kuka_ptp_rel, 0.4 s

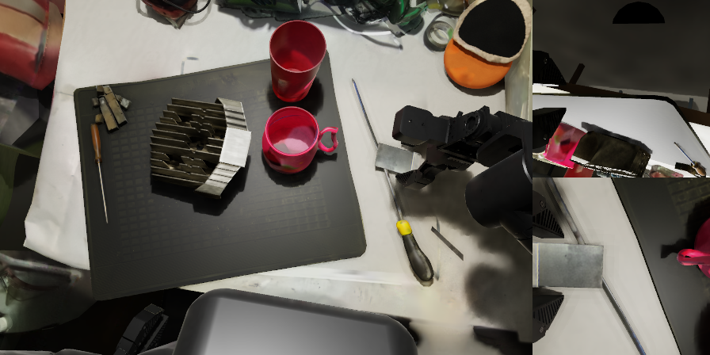R joints -28 -56 46 -120 13 54 76, 395 -221 13, 0 21 -98, 100 -6 -1, 65. L joints 95 9 5 -127 100 17 -35, 36 196 30, 84 -32 -43, 50 18 85, 26. Camera 151 21 856, 20 2 -98, 16 -99 1

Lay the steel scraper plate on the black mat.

R: PTP_REL {A1 0.36, A2 0.09, A3 0.00, A4 0.41, A5 -0.03, A6 -0.43, A7 -0.43}
R: GRIP(63.7)
L: GRIP(25.5)
